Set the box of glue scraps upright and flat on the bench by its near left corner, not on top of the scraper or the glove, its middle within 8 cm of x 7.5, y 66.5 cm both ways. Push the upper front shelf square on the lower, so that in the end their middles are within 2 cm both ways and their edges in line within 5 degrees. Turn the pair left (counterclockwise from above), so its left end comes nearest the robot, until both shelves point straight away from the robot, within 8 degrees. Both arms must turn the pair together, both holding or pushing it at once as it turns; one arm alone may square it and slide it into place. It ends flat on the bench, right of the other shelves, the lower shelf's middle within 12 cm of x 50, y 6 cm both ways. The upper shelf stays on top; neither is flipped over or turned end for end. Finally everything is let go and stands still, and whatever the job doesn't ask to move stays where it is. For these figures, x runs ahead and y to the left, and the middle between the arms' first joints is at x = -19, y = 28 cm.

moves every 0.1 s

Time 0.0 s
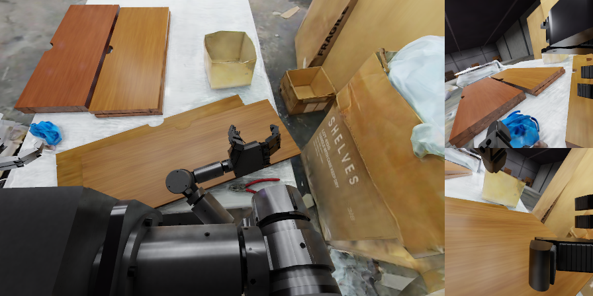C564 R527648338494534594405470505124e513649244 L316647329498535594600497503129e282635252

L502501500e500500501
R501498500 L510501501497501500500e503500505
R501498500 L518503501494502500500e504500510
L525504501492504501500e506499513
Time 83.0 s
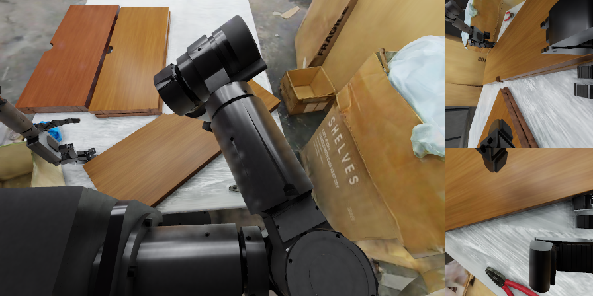C564 R523670358443581486418445516122e488555306 L366663342568523570526581447122e302560309

R501499510 L505499498
R501500511501499501500 L506499498500499499500
R500500507 L505499499
R500499508501499500500 L505499499500499499500
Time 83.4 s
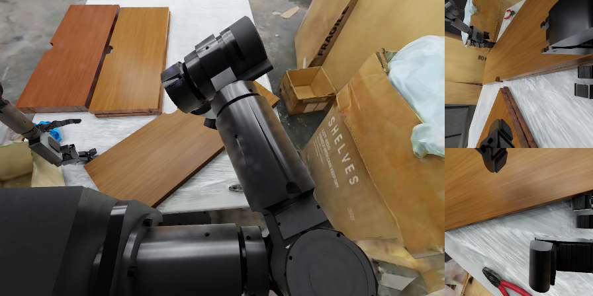C564 R524670361443581484418445515122e491555307 L367663341566524571527581448122e303560309

R501500510 L506500498500498500500
R501500511501499501500 L506499497500498500500
R500499507 L505499498
R500499507501499501500 L505499499500499499500
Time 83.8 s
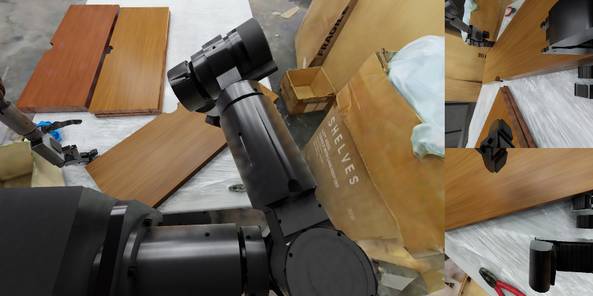C564 R525670364444581483417445513122e493556308 L368663341564524573528581449122e304560309

R501500510501498501500 L506499498
R501500511502498501500 L507499497500499499500
R499500508 L505500498
R499500508 L505499498500499499500
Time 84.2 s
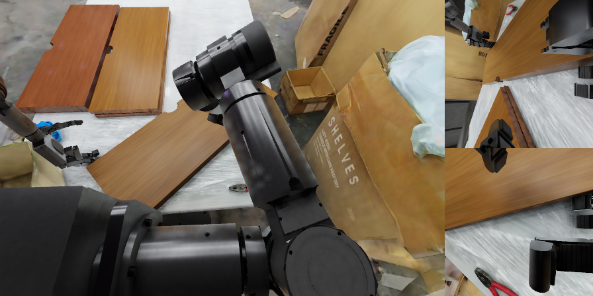C564 R526670367444581482417445510122e494557309 L370663340563524574529581449123e305559309

R500499510500499501500 L506499497499498499500
R500499511501498501500 L507499497500498499500
R500500507 L505500498
R500500508501499501500 L506499498500499499500
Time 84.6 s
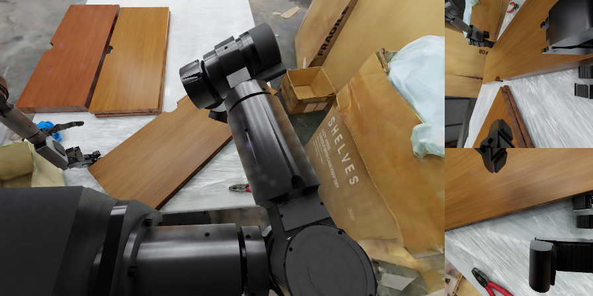C564 R526670370445581480417445508122e497558311 L371664339560524576531581450123e306559310

R500500510501498501500 L507499497
R500500511 L508499497500499499500
R499500508 L505499499
R500500507501499501500 L506499498500499499500
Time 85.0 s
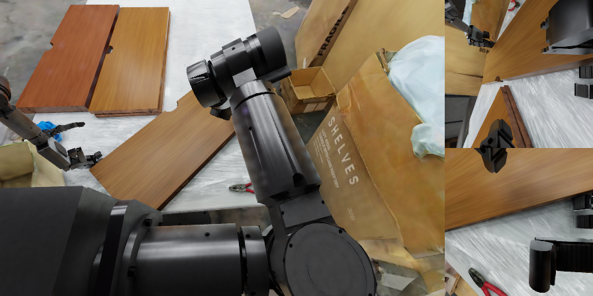C564 R527671373445581479417445506122e499559312 L373663338558524577532581450123e308559310

R500499510501498501500 L507499497500498499500
R500499511501498501500 L508499497500498499500
R499500507 L506499498
R499500508501499501500 L506499498
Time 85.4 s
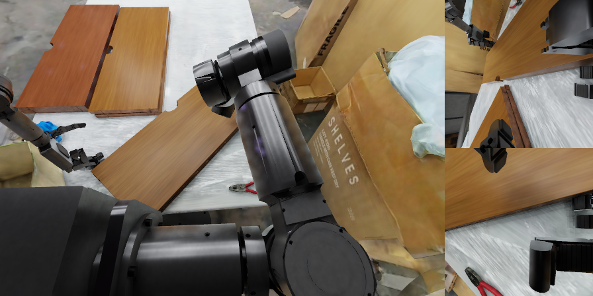C564 R528670376445581477417445504122e501560313 L375663337556524579533581451123e309558310

R499500510501498501500 L507499497500498499500
R499500511501498501500 L508499497
R499499508 L506499498
R499500508 L506499498500499499500
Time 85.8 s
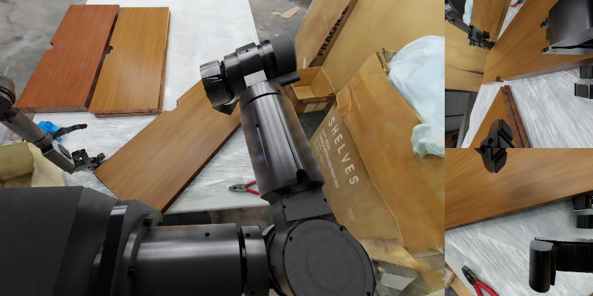C564 R528670379446581475417445501122e504561314 L376663336554524580535581452124e311558311

R500500510501499501500 L507499498500498500500
R500499511501498501500 L508499497500498499500
R499499507 L506499498
R499500507501499501500 L506499498500499499500
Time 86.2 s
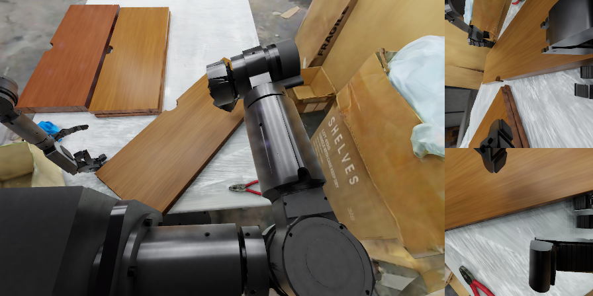C564 R529670382447581474417445499122e506563315 L378663335552524582536581453124e312558311

R499500510501498501500 L507499498499498500500
R499500511501498501500 L509499498
R499500508 L507500498500499499500
R499500508 L506500498
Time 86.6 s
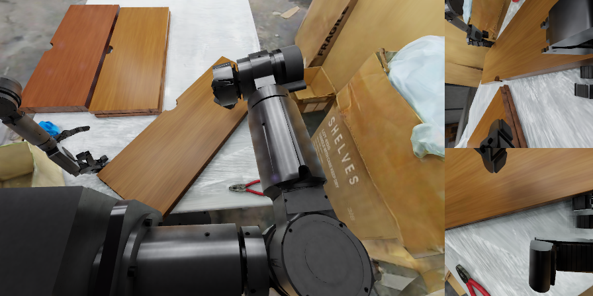C564 R529671385448581472417445497122e509565316 L380664334550526583537580453124e315558311

R499499510501499501500 L507499498500498499500
R499500510501498501500 L508498497
R499500507 L507499498
R498500508501499501500 L507499499500499499500
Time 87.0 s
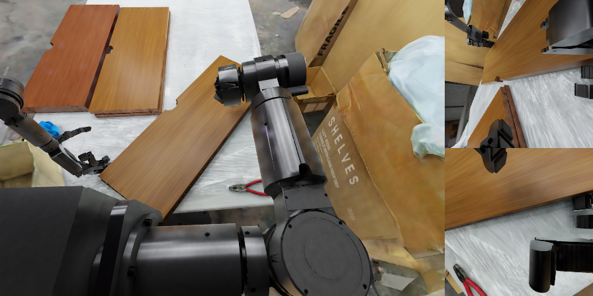C564 R530671388449581471417445495122e511567317 L382664334548526584538580454124e316558311

R498499510501498501500 L507499498500498499500
R499500511501498501500 L508499497500498499500
R499500508 L506499499
R498500507 L507499499500499499500
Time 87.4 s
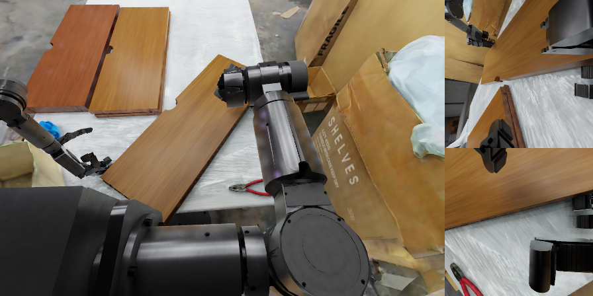C564 R530671391449581469417445492122e513570318 L383664333545526585539580455124e318557312

R498499510501499501500 L508499498
R499500511501498501500 L509499497500498499500
R498500507 L506499498
R498500507501499501500 L506499499
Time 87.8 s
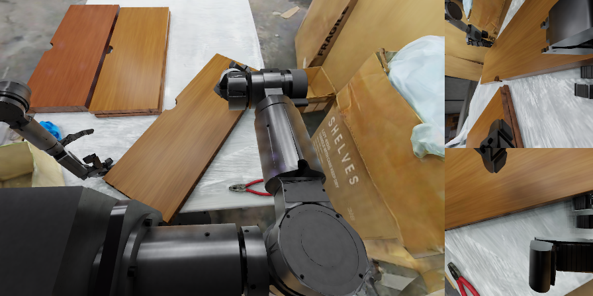C564 R530671395450581468417445490122e514573318 L385664331543526586540580456124e321557312

R499499510 L508499499500499499500
R498500511501499501500 L509499498500498499500
R498500507 L506499498
R498500508501499501500 L506499499500499499500
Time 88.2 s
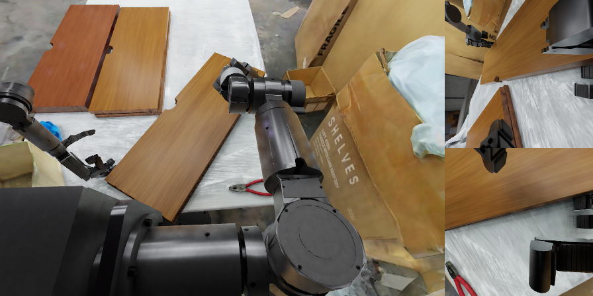C564 R530671398451581466417445488123e515578319 L387664331541526587541580457124e323557312

R498500510 L508499499500498499500
R498500510501499501500 L509499498
R498500507 L506499499500499499500
R498501508501499502500 L506499499
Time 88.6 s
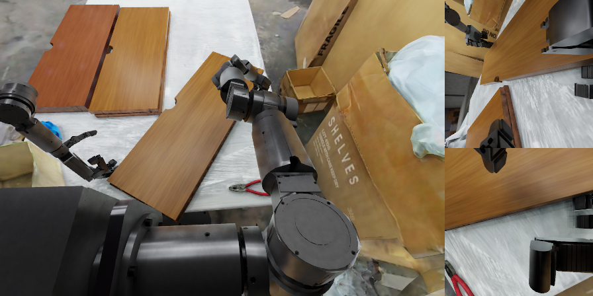C564 R530671401452581465418445485123e515584319 L389664330539527588542580457124e325557312

R498500510 L508499498500498499500
R498500511501499501500 L509499499
R498500507 L506499499
R497501508501499499500 L507499499500498499500
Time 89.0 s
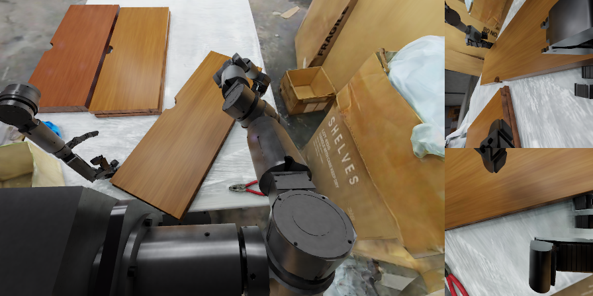C564 R530670404453581466418445482123e515586319 L391664330536527589543580458124e327557312

R496503510503498498500 L508499499500497499500
R496503511504497498500 L509499498500498499500
R497501507502498499500 L507499499
R496502507502498499500 L507499499501499499500
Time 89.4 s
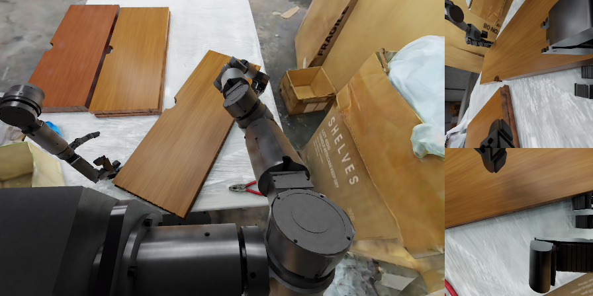C564 R530671407457584468417449477122e515587319 L393664329533527590544580460124e329557312

R495503509504498498500 L509499499500498499500
R495503510505498498500 L510498499500498499500
R500500500500500500500 L500500500500500500500
R500500500500500500500 L500500500500500500500
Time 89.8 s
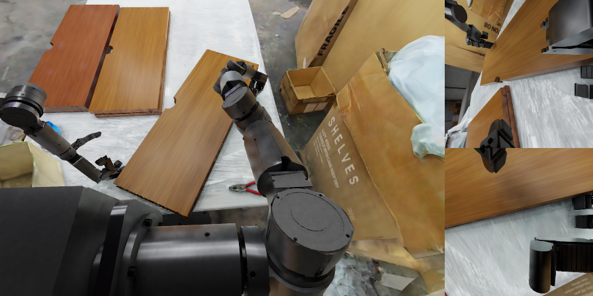C564 R529672409459586470416451474122e514589319 L394664329532526591545580461124e330557312

R499499498 L501499501
R500499496 L498500501
hold
R495502500e492504498
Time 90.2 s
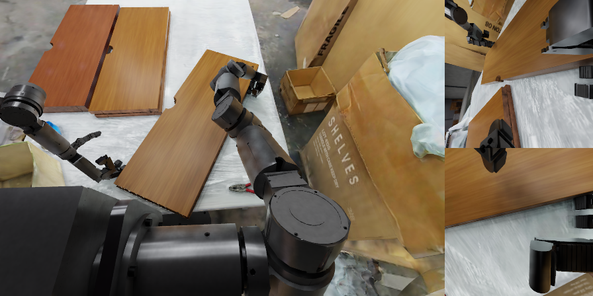C564 R528671408459586470417452473123e508593316 L394663329532526591546580461123e330557312

hold
hold
hold
hold
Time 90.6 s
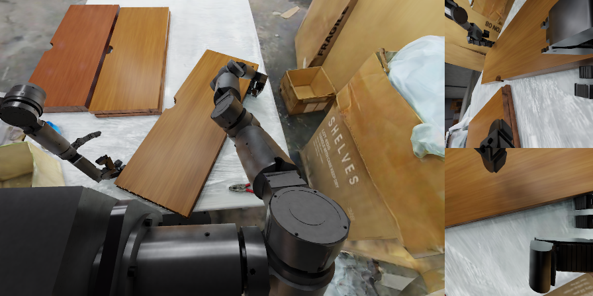C564 R528671408460586470417452473123e508593316 L394663330532526591546580461123e330557312

R505499498 L494498499
R509498496 L488497497
R507498496 L489498497
R502499494 L494499493501504500500
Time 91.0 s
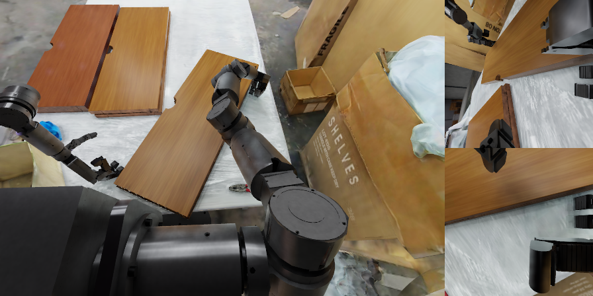C564 R531670407459587470417452473123e505595315 L391663327533526591546580460123e327555312

R497500493 L496499489501508501500
R495501492499500501500 L496499488501509501500
R496501492 L496499488502508500500
R497501493499501501500 L498499488502507500500e505489497
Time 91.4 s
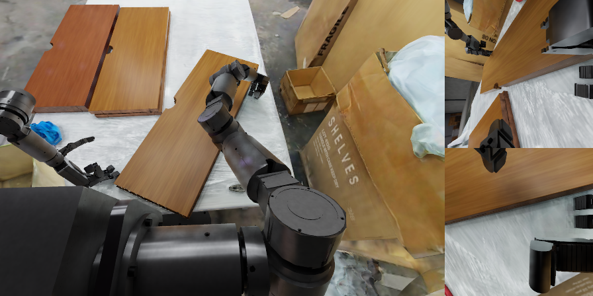C564 R529670404459586470417451473123e499596313 L390662322544524586540581457123e326553311

R497501492 L500500487501508501500e509489496
R497500492 L501500487501509501500
R496500493499500501500 L500499488502508501500
R496500492 L501499488502508501500
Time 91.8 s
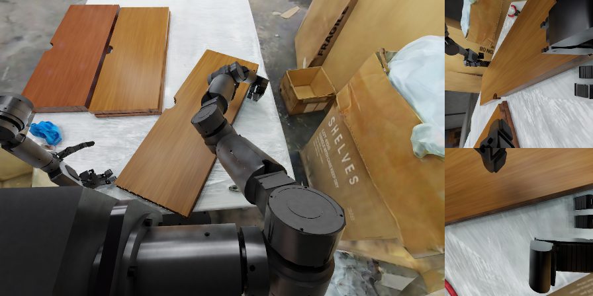C564 R528670401458585469418450474123e496596312 L390662317554523581533582454123e329550310

R496500492500500501500e492506494 L503500487501509500500
R496501492499501501500e494507494 L504500487501508500500
R497502492 L503500489502507501500e514491495
R498501492499500501500 L504500489502508501500e515490494
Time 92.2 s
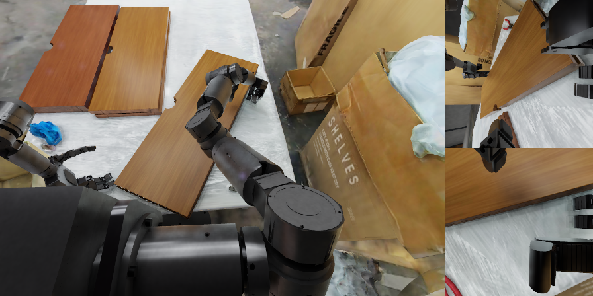C564 R527670398457584468418448475123e492597310 L391662312563522574527584453123e333547309

R497500492 L506499487501509501500
R496500492 L506500487501509501500
R496500492 L506500488501509500500
R497501492499500501500 L505500489502509500500
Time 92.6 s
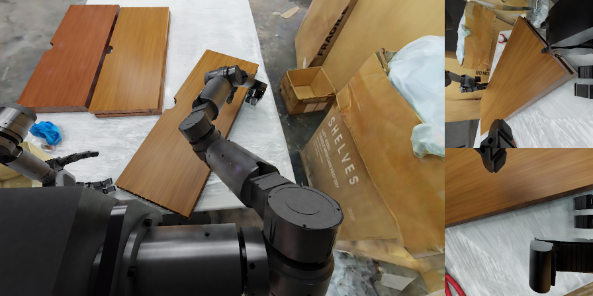C564 R525670394456584468419448475123e489597308 L394662306573521565519585451123e337546308

R497501492e496505496 L506500488502509501500e517491492
R497500492499501501500e496507495 L507500488501508501500e519490491
R497501492 L505500490501507501500
R497501492 L506500490502508500500
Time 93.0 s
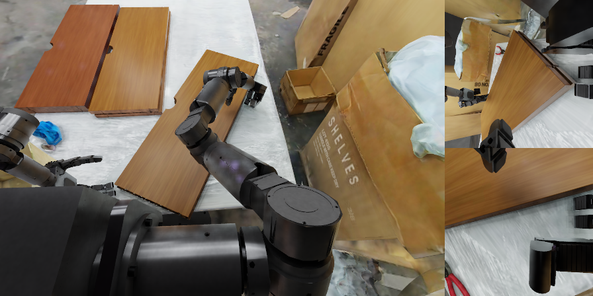C564 R524670391454583468419446476123e486598306 L398662301580521556512586450123e344543305

R497501491499500501500 L507500489502509500500
R497501491 L508500489501509501500
R497500492 L507500490501508501500e516494491
R497501492499500501500e497506495 L506500490502508501500e518492489
